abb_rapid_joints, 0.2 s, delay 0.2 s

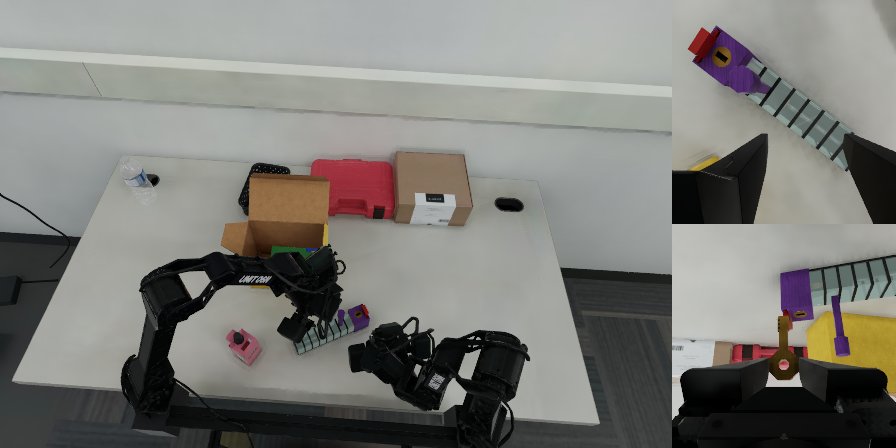R joints 67 103 9 44 37 37, 195 -139 160, 76 24 -61, -28 96 3, 26. L joints -49 118 66 -27 12 64, 227 20 158, -3 -29 -96, -91 40 -9, 44. Camera -138 -41 1136, 55 3 -84, 9 -100 2
T_ROB_R: MoveAbsJ [67.4,102.6,9.2,43.8,37.3,37.3], vmax, fine, tool0;
T_ROB_R: g_MoveTo 26.1;
T_ROB_L: MoveAbsJ [-49.2,118.2,65.8,-27.2,12.3,64.3], vmax, fine, tool0;
T_ROB_L: g_MoveTo 44.4;

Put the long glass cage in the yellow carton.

T_ROB_R: g_MoveTo 0.0;
T_ROB_L: MoveAbsJ [-48.7,129.4,86.3,-43.8,14.5,82.6], vmax, fine, tool0;
T_ROB_L: g_MoveTo 44.5;
